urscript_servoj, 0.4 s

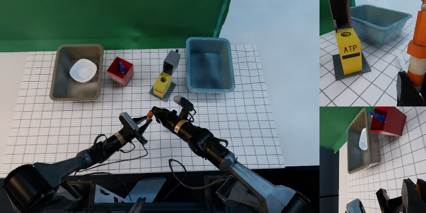R joints 39 74 -47 11 7 57, 287 -33 217, 63 59 -51, -9 -59 -80, 7. L joints -41 91 -26 13 -47 -5, 273 2 137, 60 -76 -26, -78 -62 0, 16. Camera 73 -32 878, 33 -2 -94, -3 -100 1
servoj([0.6883, 1.2941, -0.8148, 0.1986, 0.1289, 1.0012]) # right
rq_move(236) # right
servoj([-0.7174, 1.5947, -0.4598, 0.2194, -0.8204, -0.0847]) # left
rq_move(215) # left

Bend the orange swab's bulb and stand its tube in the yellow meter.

servoj([0.8204, 1.3789, -1.0664, -0.3935, 0.5568, 1.4107]) # right
rq_move(255) # right
servoj([-0.7178, 1.5947, -0.4598, 0.2194, -0.8243, -0.0847]) # left
rq_move(255) # left
